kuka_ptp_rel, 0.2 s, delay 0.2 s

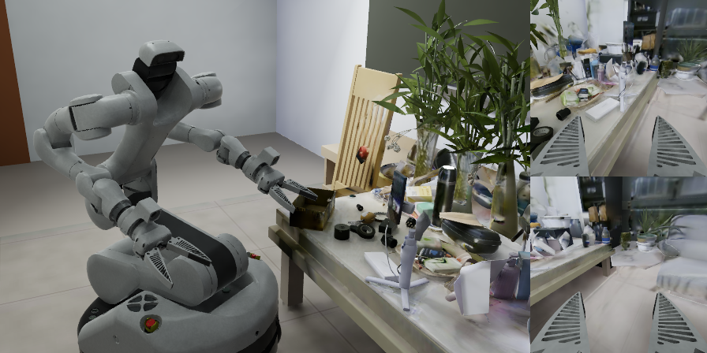R joints -126 9 8 -163 2 -18 10, 336 -267 174, 93 -2 -38, -2 -100 0, 119. L joints 127 -4 -8 -163 -6 17 -6, 338 253 183, 93 -1 -36, 0 -100 3, 119. Base. Camera 1166 -1084 846, -56 76 -34, 81 59 0

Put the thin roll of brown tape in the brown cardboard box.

L: GRIP(119.0)
SET_base({forward 9.8, left 0.2, turn_left -0.55})
